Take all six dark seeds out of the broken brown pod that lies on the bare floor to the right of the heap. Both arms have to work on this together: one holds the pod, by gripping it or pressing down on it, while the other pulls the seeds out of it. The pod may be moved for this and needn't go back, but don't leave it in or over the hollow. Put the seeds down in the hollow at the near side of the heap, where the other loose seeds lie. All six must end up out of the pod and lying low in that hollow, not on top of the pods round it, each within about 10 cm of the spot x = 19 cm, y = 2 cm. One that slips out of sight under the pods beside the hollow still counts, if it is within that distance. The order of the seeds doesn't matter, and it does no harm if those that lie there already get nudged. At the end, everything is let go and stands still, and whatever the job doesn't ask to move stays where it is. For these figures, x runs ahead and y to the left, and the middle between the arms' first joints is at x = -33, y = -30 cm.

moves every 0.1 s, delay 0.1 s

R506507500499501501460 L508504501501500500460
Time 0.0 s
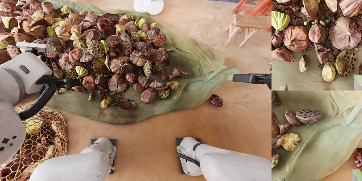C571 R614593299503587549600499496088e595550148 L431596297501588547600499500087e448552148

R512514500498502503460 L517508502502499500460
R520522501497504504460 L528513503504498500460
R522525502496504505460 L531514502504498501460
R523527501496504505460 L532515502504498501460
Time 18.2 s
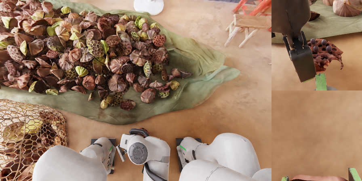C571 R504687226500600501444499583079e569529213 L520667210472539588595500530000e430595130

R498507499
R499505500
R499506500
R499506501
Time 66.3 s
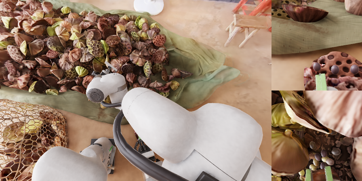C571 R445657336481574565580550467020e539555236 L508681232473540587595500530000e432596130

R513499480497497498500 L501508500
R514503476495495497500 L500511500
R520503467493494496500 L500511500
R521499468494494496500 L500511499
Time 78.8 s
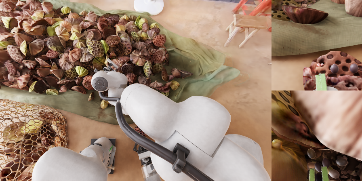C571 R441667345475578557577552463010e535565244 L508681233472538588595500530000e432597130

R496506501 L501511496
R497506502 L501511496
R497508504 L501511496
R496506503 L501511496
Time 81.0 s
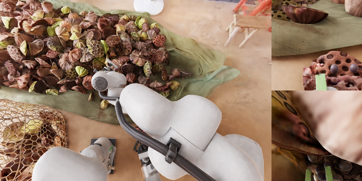C571 R439669346475578557577552463020e534567244 L508681233472538588595500530000e432597130

R517465471 L501511496
R521473468498498499500 L501511496
R522484470497497497500 L501511496
R515496486498498498500 L501511496
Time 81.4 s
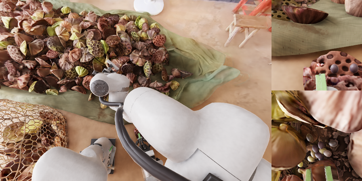C571 R445657334475579555578550464020e540554237 L508681233472538588595500530000e432597130

R513498484498497498500 L501511496
R517501478497496497500 L501511496
R524501471495495496500 L501511496
R524500473495494496500 L501511496
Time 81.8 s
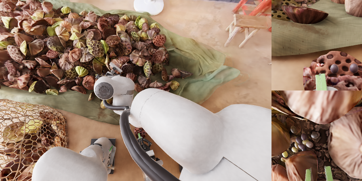C571 R452657326475583551582546466020e546547235 L508681233472538588595500530000e432597130

R523503474495495496500 L501511496
R523504473495495497500 L501511496
R523501472495495497500 L501511496
R523501473495495496500 L501511496
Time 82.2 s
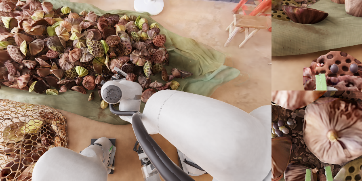C571 R461658315476587543587539469020e554540233 L508681233472538588595500530000e432597130

R523502473496495496500 L501511496
R522502472496495496500 L501511496
R523502473495495496500 L501511496
R523502474495495496500 L501511496
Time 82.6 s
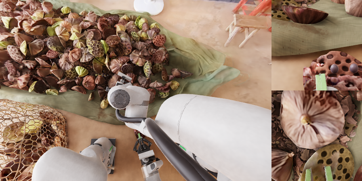C571 R470659304478591536591533474020e562535230 L508681233472538588595500530000e432597130

R522502474495495497500 L501511496
R523502472495495497500 L501511496
R524501473495495496500 L501511496
R523501473496495496500 L501511496
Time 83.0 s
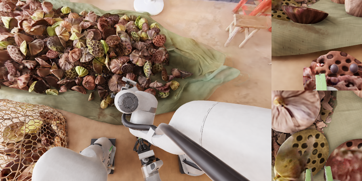C571 R479660293480594527594526479020e569531227 L508681233472538588595500530000e432597130

R522502473496495496500 L501511496
R523502473496495496500 L501511496
R523501473495495496500 L501511496
R522501473495495497500 L501511496
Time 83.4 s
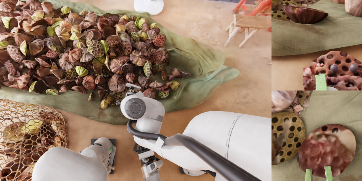C571 R488661282484597520597520485020e576528223 L508681233472538588595500530000e432597130

R522502473495495497500 L501511496
R523502474496495496500 L501511496
R522501473496495496500 L501511496
R522501472495495496500 L501511496
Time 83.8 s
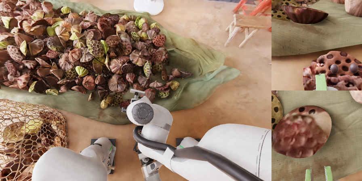C571 R497662271487598513599514491020e583525218 L508681233472538588595500530000e432597130

R522502472495495496500 L501511496
R522502473495495496500 L501511496
R522504474496495497500 L501511496
R522506474496494497500 L501511496
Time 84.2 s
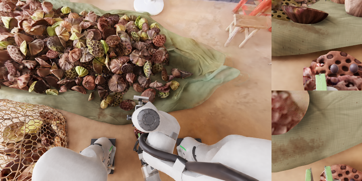C571 R506664259492600505600508498020e589524214 L508681233472538588595500530000e432597130

R521510474495494496500 L501511496
R518512476495495496500 L501511496
R510508486497497498500 L501511496
R508508490498498498500 L501511496
